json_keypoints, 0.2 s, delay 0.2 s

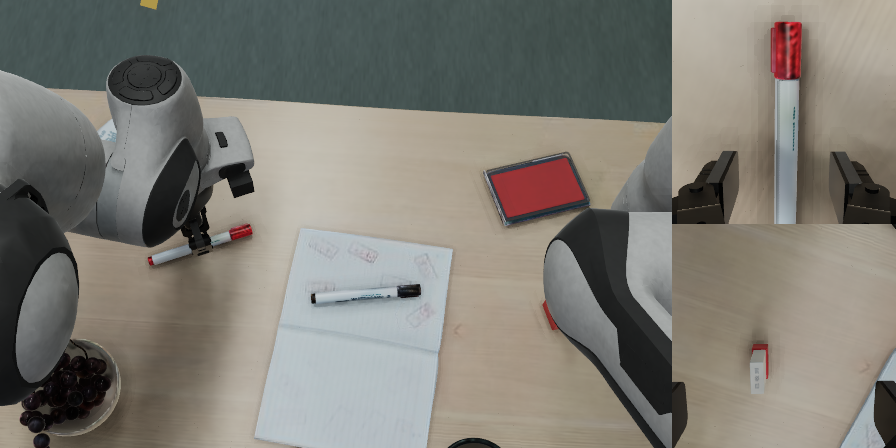R 361 -254 245, 0 0 -100, -37 93 0, 85. L 463 220 57, 0 0 -100, -89 -46 0, 43. Camera 21 -21 1037, 43 6 -90, 13 -99 0
{"right": {"points": [360.2, -254.4, 364.9, 379.9, -302.6, 244.7, 341.2, -205.1, 245.1]}, "left": {"points": [463.1, 219.2, 176.6, 434.6, 205.2, 56.6, 490.7, 234.3, 56.5]}}

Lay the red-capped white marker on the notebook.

{"right": {"points": [360.1, -254.2, 364.9, 379.8, -302.6, 244.8, 341.1, -205.0, 245.1]}, "left": {"points": [460.6, 218.9, 152.9, 432.1, 204.9, 32.9, 488.2, 234.0, 32.9]}}
